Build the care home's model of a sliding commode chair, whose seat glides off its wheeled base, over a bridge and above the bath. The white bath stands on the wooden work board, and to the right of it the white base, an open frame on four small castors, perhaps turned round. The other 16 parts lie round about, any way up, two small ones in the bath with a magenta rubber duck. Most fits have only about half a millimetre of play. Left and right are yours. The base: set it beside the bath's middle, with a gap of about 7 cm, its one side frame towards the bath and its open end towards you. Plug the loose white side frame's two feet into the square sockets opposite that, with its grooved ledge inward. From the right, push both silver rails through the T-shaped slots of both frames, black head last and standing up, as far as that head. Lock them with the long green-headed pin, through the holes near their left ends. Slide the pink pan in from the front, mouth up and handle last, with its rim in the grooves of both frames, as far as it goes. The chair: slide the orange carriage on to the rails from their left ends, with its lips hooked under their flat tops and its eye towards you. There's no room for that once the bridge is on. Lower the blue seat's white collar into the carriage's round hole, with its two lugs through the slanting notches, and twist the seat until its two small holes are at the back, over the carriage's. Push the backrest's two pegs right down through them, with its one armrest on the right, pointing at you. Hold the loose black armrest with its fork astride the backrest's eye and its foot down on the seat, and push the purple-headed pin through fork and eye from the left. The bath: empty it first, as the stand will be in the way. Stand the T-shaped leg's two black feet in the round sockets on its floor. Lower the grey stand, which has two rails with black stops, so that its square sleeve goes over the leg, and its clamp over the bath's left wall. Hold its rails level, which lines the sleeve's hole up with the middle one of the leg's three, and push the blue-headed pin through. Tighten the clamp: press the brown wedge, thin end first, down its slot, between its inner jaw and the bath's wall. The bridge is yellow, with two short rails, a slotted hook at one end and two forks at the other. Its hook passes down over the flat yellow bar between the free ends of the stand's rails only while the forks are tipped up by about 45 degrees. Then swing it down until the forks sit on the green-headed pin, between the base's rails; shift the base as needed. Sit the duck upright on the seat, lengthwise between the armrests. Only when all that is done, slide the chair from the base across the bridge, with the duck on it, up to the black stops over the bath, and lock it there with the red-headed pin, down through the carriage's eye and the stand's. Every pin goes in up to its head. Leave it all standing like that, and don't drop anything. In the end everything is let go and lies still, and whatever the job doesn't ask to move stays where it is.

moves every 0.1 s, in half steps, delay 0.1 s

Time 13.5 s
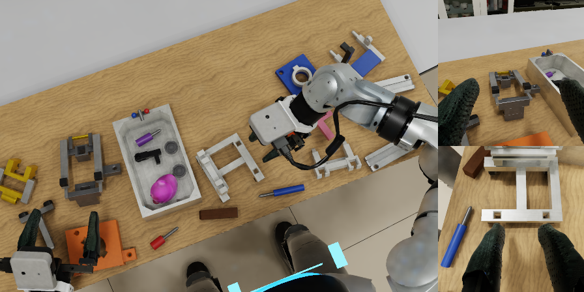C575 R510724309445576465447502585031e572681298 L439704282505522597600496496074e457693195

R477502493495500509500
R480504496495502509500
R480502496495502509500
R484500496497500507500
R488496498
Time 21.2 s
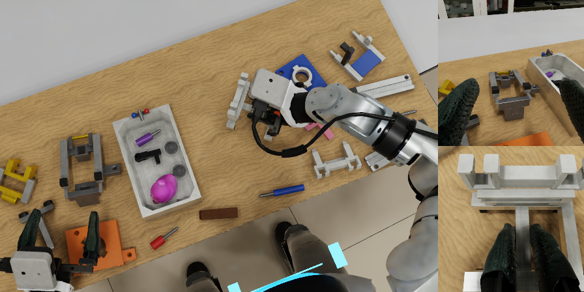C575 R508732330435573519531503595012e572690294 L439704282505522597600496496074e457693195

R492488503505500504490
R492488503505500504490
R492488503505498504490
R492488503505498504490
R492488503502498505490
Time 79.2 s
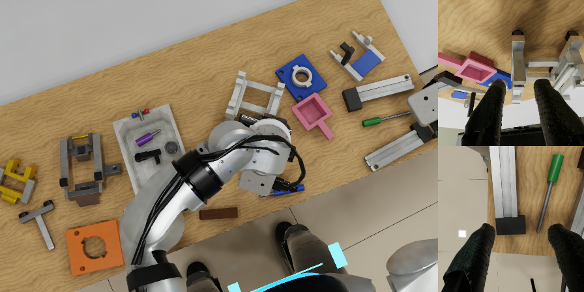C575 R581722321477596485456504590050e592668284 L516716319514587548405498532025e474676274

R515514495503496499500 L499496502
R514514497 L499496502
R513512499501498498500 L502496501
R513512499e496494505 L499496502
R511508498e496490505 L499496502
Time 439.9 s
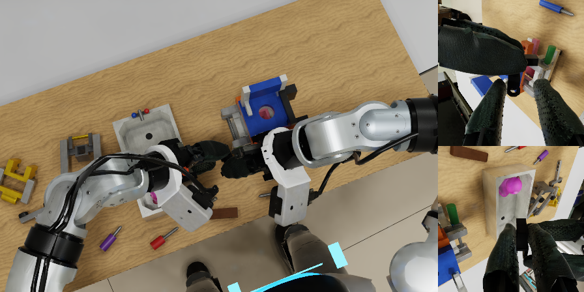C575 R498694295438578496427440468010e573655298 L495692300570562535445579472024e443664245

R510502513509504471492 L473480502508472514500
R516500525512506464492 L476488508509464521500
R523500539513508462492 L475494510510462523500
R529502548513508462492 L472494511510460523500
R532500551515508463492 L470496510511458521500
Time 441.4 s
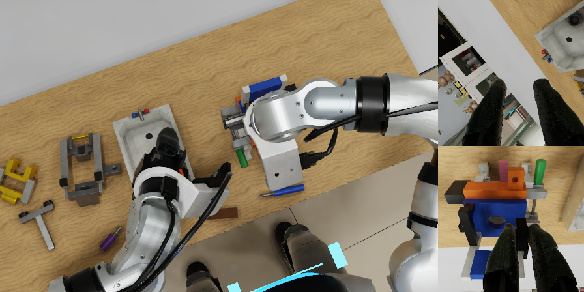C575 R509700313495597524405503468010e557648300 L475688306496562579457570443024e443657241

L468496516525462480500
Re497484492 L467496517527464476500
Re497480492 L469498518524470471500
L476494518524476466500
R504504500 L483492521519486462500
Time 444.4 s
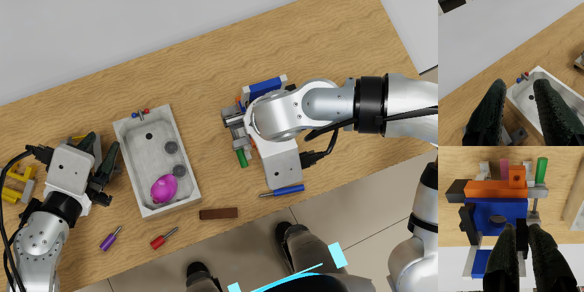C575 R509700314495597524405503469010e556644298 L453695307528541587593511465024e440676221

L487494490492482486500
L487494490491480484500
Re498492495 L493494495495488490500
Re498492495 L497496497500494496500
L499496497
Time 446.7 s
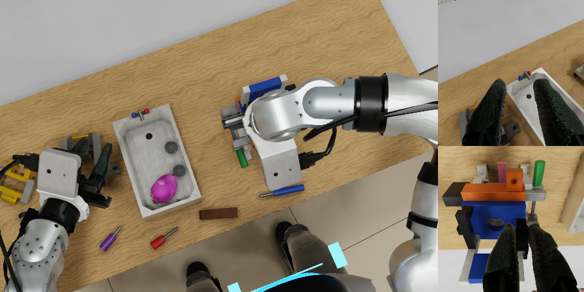C575 R509700313494597523405502469010e557648300 L451694306522542588597499476024e441673218

R500496500
hold
hold
hold
hold
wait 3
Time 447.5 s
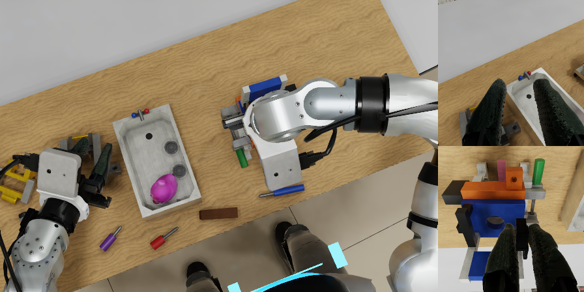C575 R509700313494597524405502468010e557648300 L451694306522542588597499476024e441674218

hold
L513502505514506497510
L524504511528510494510
L528506517539518494506
L528502522543526495500
L513520510538530502500
L503544493530532505500
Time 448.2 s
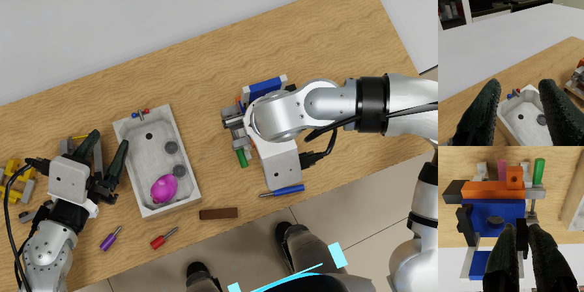C575 R509700313494597524405502468010e557648300 L456695309534520592594501465034e441681219

L492556467517528511500
L483560450506522513500
L480560441499520513500
L487536461499514508500
L487532456493510506500
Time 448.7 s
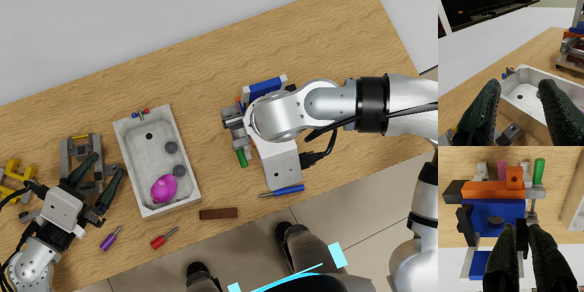C575 R509700313494597524405502468010e557648300 L453707301549514586586511450034e443689218

L485538445486508508500
L476544435484508509500
L483526457492506505500
L483526455488504504500
L481532443483504506500
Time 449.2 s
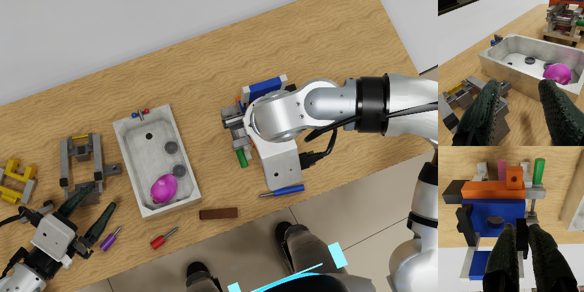C575 R509700313494597524405502468010e557648300 L449715290553525581582512443034e444687214

L477540431478504507500
L484526453486502503500
L489524457485502501500
L491524456482502502500
L492526454482502502500
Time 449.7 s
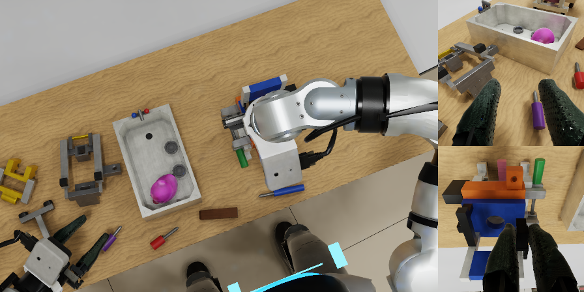C575 R509700313494597524405502468010e557648300 L446722278554538575579507440034e444684211

L493522463487502501500
L494518472489500500500
L494518476489500500500
L498518478490498498500
L497520480490498498500
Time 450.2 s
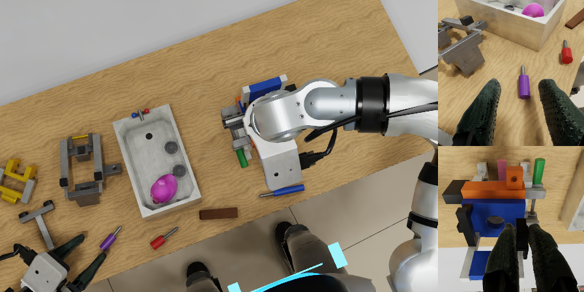C575 R509700313494597524405502468010e557648300 L445725272554545571578504438034e444681210

L499522480490498498500
L498520482492500499500
L501520481492500499500
L502520484493500497500
L502514488494498498500
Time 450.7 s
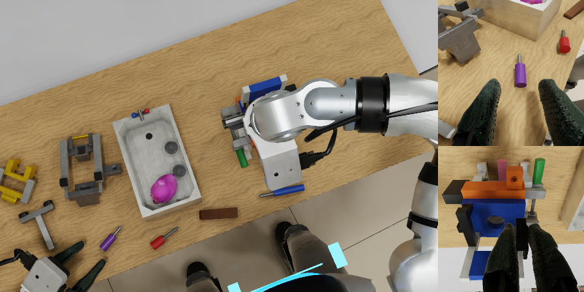C575 R509700313494597524405502468010e557648300 L444728269554548569578502437034e444681209

L502512490494498498500
L502510490494500498500
L502508494
L502508494
L503510493495498496500
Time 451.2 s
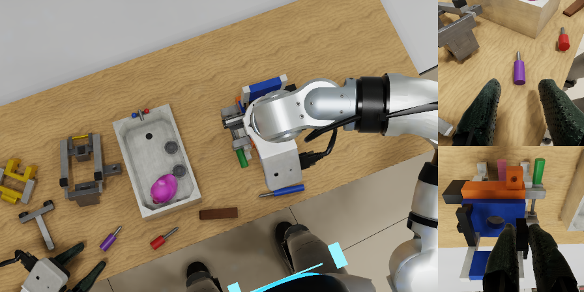C575 R509700313494597524405502468010e557648300 L444728269554549569578502437034e444682209

L503508493495498496500
L503508493
L501508492
L501508492
L501508492
L502508494
L500508494
L509512505
L516516515
L516518513
L516518508495500496500
L515518506
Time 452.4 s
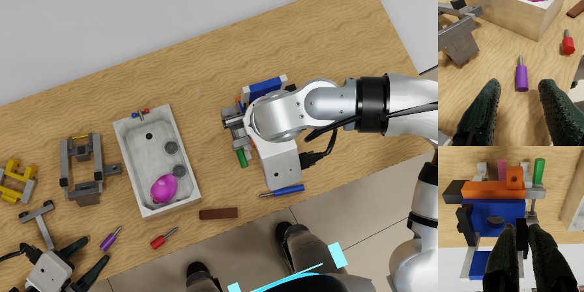C575 R509700313494597524405502468010e557648300 L446729271554549568578502437034e444683210

L517520507
L517520505
L514516503
L513514501
L513514501
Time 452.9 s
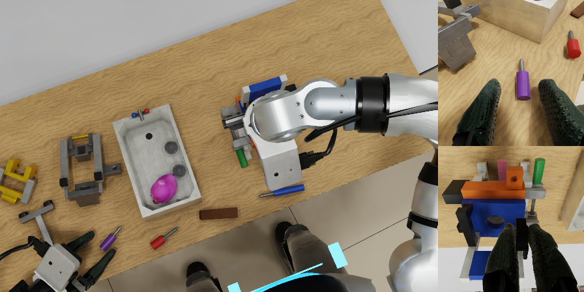C575 R509700313494597524405502468010e557648300 L447731274554549568578502437034e444684211

L512514502
L512514502
L511512500
L508510497
L508508497
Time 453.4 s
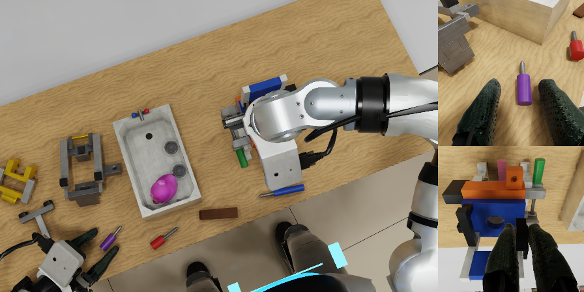C575 R509700313494597524405502468010e557648300 L448732275554550568578502437034e444685211

L508508497
L507508494
L507508494
L507508494
L507508494
L507508494
L507508494
L506506496
L503504497
hold
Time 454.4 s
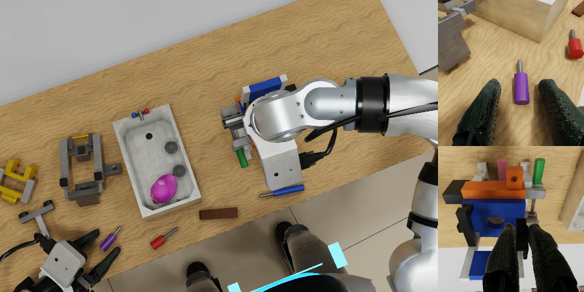C575 R509700313494597524405502468010e557648300 L449733275554550568578500437034e444685211

hold
hold
L503502497
L503500499
L501500503
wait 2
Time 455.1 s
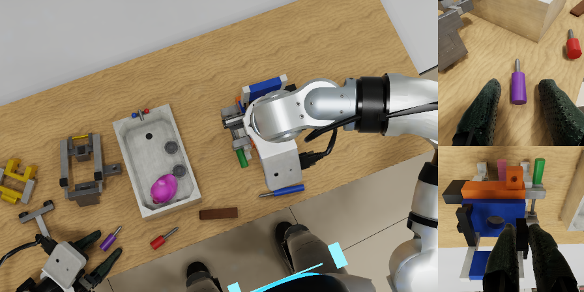C575 R509700313494597524405502468010e557648300 L450733274555549568578500437034e444686211

hold
hold
L498500499500498500465
L498500499500500500465
L498500499500500500480
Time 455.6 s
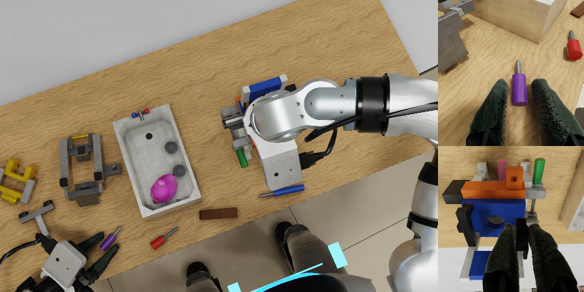C575 R509700313494597524405502468010e557648300 L450733275555549568578499437016e444686211

L498498499500500500488
L500500500500500500488
L500500500500500500488
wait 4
L505480504501500503490
L511460511503500503490
L520450521518506509490
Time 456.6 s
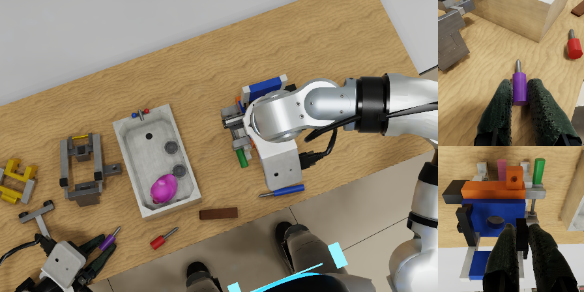C575 R509700313494597524405502468010e557648300 L450732274554551567578500438012e444684211

L525452529532510517490
L528456532538514523490
L533458532539516526490
L537458538539516526490
L540458539539514526490
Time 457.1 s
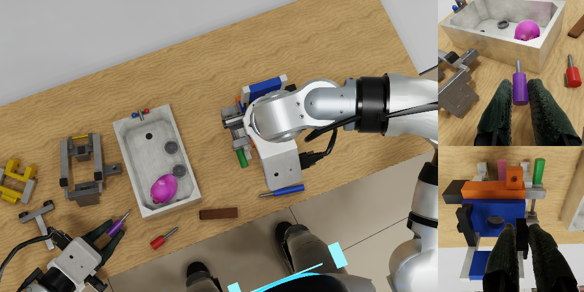C575 R509700313494597524405502468010e557648300 L454724280552543574572524435012e443680211

L546458542539514526490
L548460542541516527490
L551460546541516527490
L550462547539516526490
L550466547537514527490
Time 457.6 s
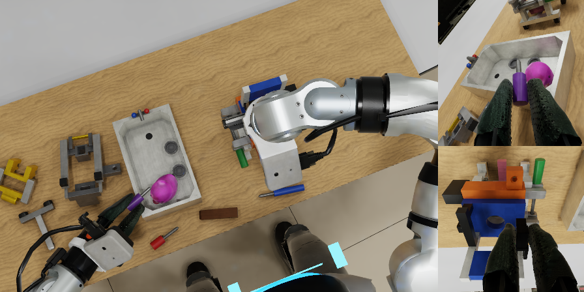C575 R509700313494597524405502468010e557648300 L464715290553530579558556440012e443684212

L551468546537514527490
L554472544537514527490
L554474544537514527490
L552476542537514527490
L552478542536514529490
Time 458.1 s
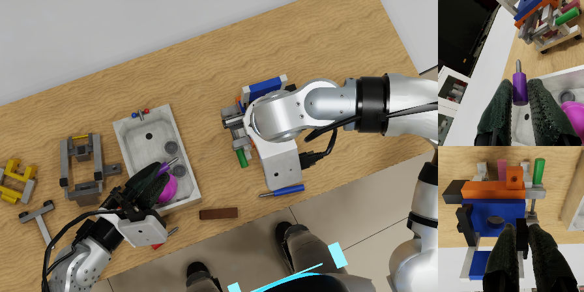C575 R509700313494597524405502468010e557648300 L474708301556518581539580455012e444692219

L549480539536514529490
L548480538537514527490
L544484536537514527490
L541486533535512526490
L529492520525510518490
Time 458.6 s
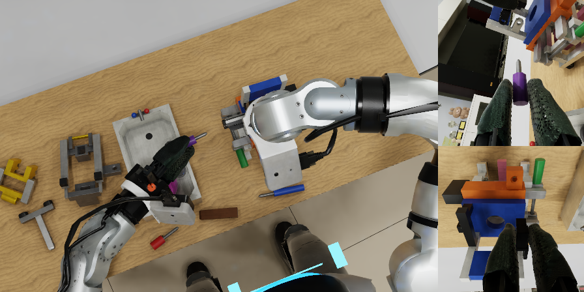C575 R509700313494597524405502468010e557648300 L484704310561508579518596477012e446699228

L524494516524510516490
L524492516524510516490
L526490516526510516490
L523494513519508512490
L522496511514506508490
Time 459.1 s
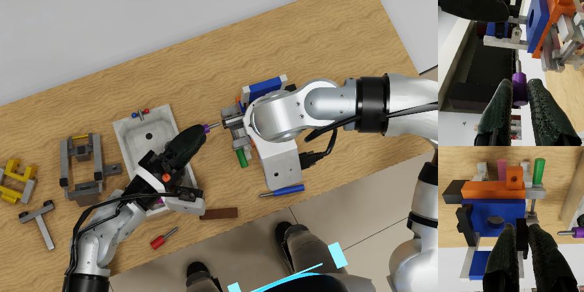C575 R509700313494597524405502468010e557648300 L489703314565503576505600492012e448701235

L520496508509504504490
L520496508509504504490
L520494510509504504490
L516492508509504504490
L511492504506502502490
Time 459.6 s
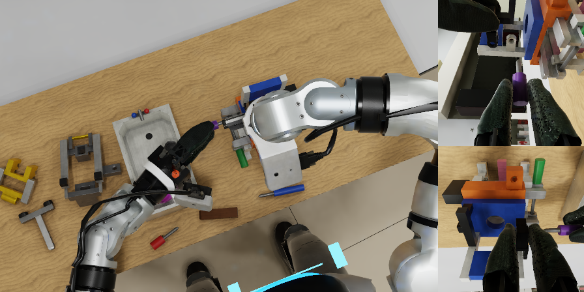C575 R509700313494597524405502468010e557648300 L492705316567502574500600497012e450702237

L508490501
L508488501
L509488499504504500490
L509488499504504500490
L509488499
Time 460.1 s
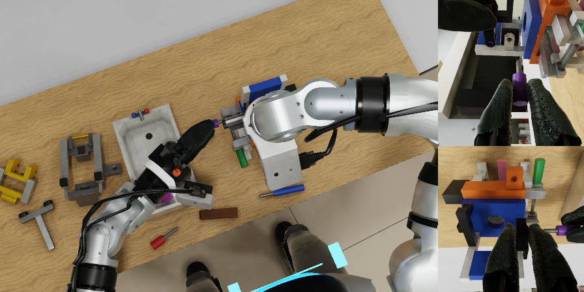C575 R509700313494597524405502468010e557648300 L492705316566502575499600498012e450702238

L509488499
L509486499
L509486499
L509486499
L509486499
L509486499
L509486499
L513480499507504498490
L518472498510506497490
L518474498508506497490
L516478498508504497490
L511482498505504498490
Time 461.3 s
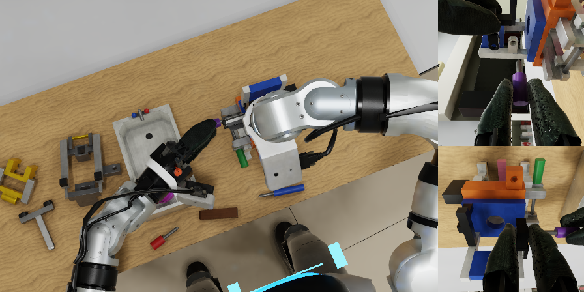C575 R509700313494597524405502468010e557648300 L493704316567501574500600499012e450702238

L511484498505504498490
L510486497
L509486499
L509486499
L509486499
L509486499
L509486499
L507488498
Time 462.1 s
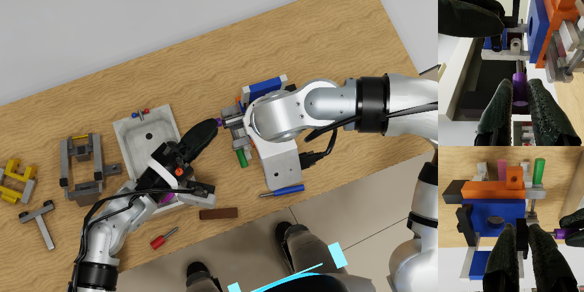C575 R509700313494597524405502468010e557648300 L494703316568500574500600500012e450702238

L507490498
L505494498
L503496499
L503496499
hold
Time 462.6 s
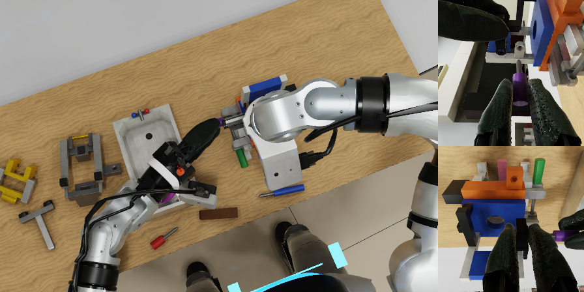C575 R509700313494597524405502468010e557648300 L494702316568499573500600501012e450702238

L497502501500500500490
L495508502497498501490
L491512501
L493510502
L494508500
L496506500
L497506501
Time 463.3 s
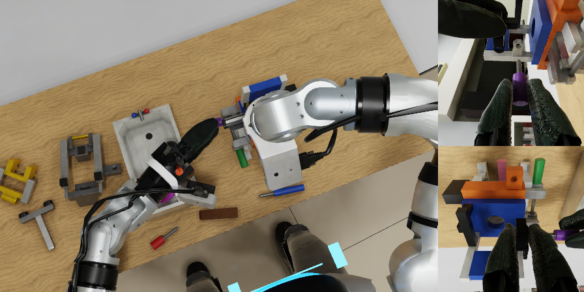C575 R509700313494597524405502468010e557648300 L494703316568499573501600501012e450702238

L496506500
L496504500
L498504499
L497504501
L497504501
L498504499
L497504501
L497502501
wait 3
R502504501
R502508501502502501492
R502512501
R504514500
R502512501e499492497
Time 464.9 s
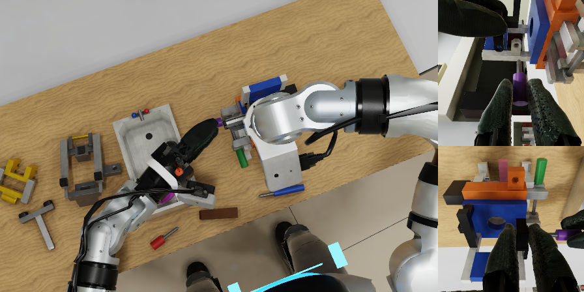C575 R509701313494597525405502469010e557648300 L494703316568499573500600500012e450702238

R502506501e497492497
R502504501
R501504498
hold
hold
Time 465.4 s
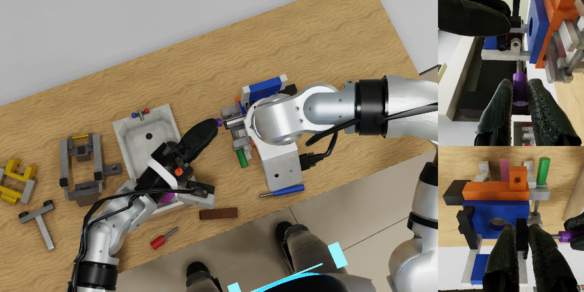C575 R510702314495596526405503469010e557647300 L493703316568500574500600500012e450702238

hold
hold
R499502497
R500502496
R500502496498498499492
R498502493
R498500495
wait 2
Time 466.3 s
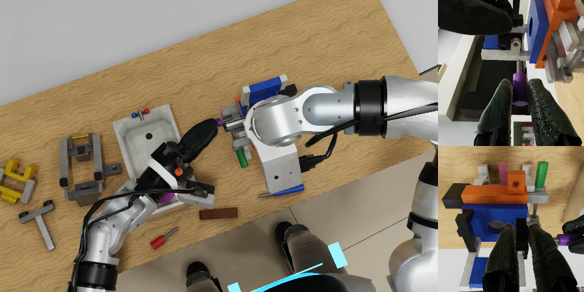C575 R509702313495597525405503469010e557647300 L493703316568500574500600500012e450702238

hold
R500500500
R500502500
R500504500
R500508500
R500510500
R500512500
R502508501
R502508501
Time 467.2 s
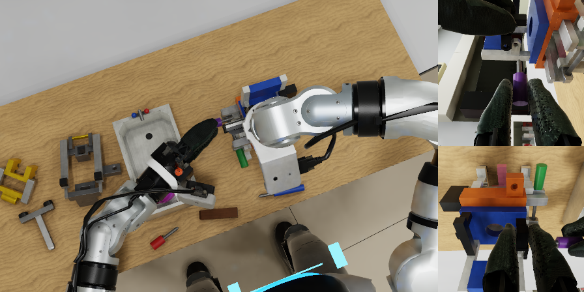C575 R509703313495597524405502469010e557647300 L493703316568500574500600500012e450702238

R500504500
Re499494497
hold
hold
hold
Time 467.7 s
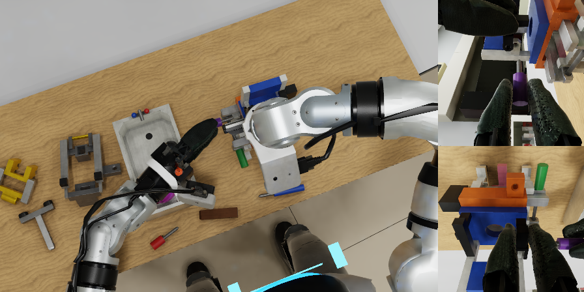C575 R509703313495597525405503469010e557647300 L493703316568500574500600500012e450702238

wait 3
R500502500
R499506502
R499508502
R501510503
R501510503502500501492
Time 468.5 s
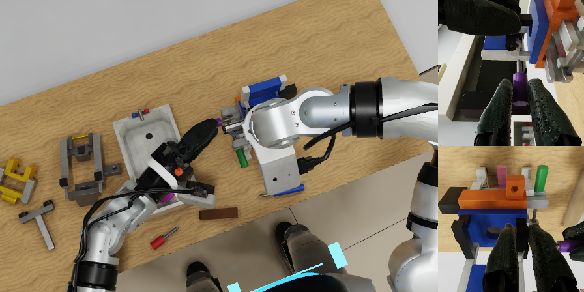C575 R509704313495597524405503469010e556647300 L493703316568500574500600500012e450702238

R501512503
R501510503
R502506501
R502504501
R502504501
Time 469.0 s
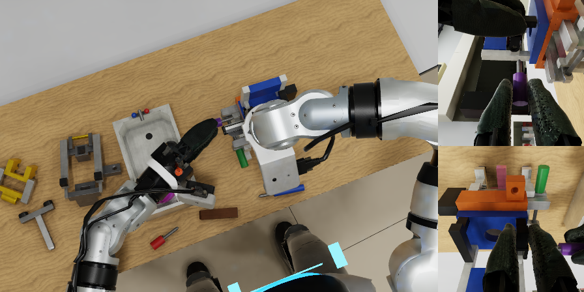C575 R509705313494597525405502469010e556648300 L493703316568500574500600500012e450702238

R502504501
R502504501
R502504501
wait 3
L504500501
L507498503
L511496504503500499490
L515492506503502497490
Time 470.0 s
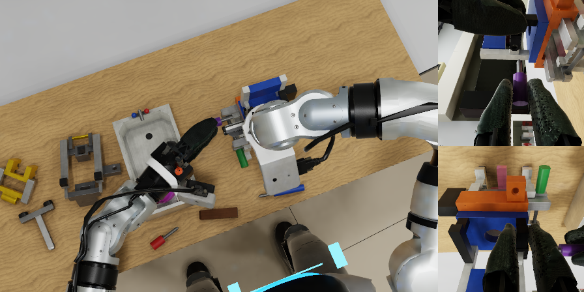C575 R509706313494597525405503469010e556648300 L493704317567500574500600500012e450702239

L516492504
L514494503
L514500503
L516500504
L513498501
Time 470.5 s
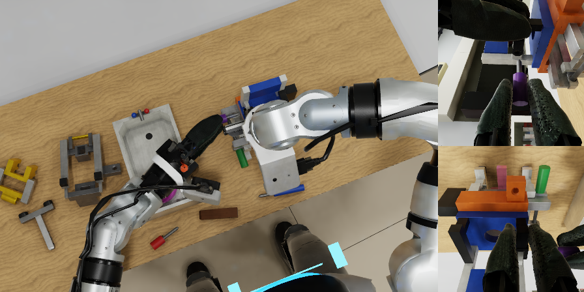C575 R509706313494597525405502469010e556648300 L496703318568499574501600501012e451703240

L509496499
L507496498
L505498498
L507496498
L507496498
L505496498
L505496498
L505496498
L505496498
L505496498
L505496498
L505496498
L506496496
L507494494
L504496495
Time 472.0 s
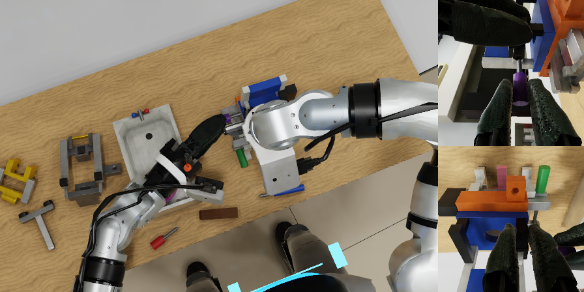C575 R509706313494597525405502469010e556648300 L497702318568498573501600502012e451703240

hold
hold
hold
L497504501
L499504504
L499504504
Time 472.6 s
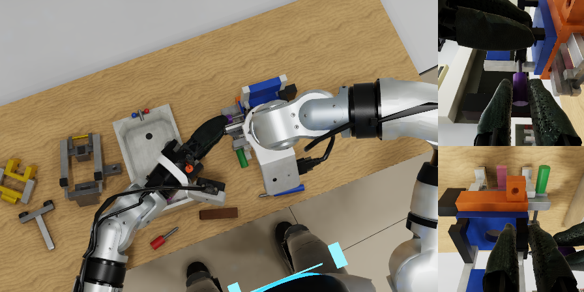C575 R509706313494597525405502469010e556648300 L497702317568498573501600502012e451703240

L499504504
hold
hold
hold
hold
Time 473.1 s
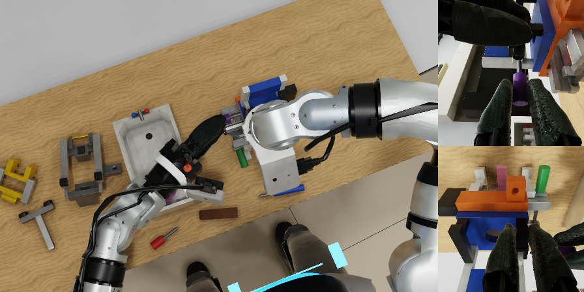C575 R509706313494597525405502469010e556648300 L497703318568498574501600501012e451703240

hold
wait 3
L502500501
L506500502
L507500503
L507500503
